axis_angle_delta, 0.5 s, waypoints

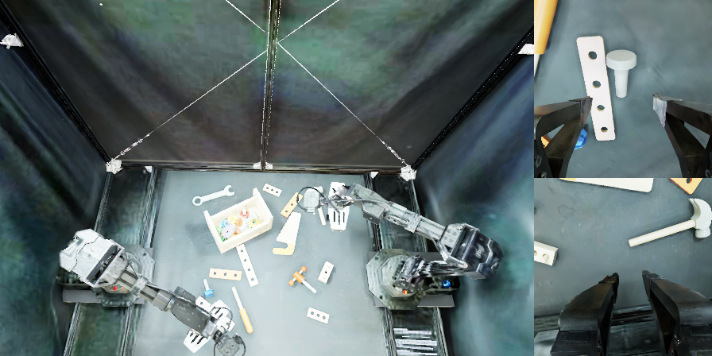R 179 -224 166, 9 11 -99, 99 -8 8, 22. L -156 159 59, 0 -1 -100, -78 63 -1, 57. Camera -225 26 1227, 45 -3 -89, 1 -100 4

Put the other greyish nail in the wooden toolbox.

right position: 0.0 0.0 0.0; rotation: 0.47 -0.12 -0.87 0.1; gripper: 2.2
left position: -0.9 -1.1 -2.1; rotation: 0.96 -0.16 -0.24 1.1; gripper: 5.7
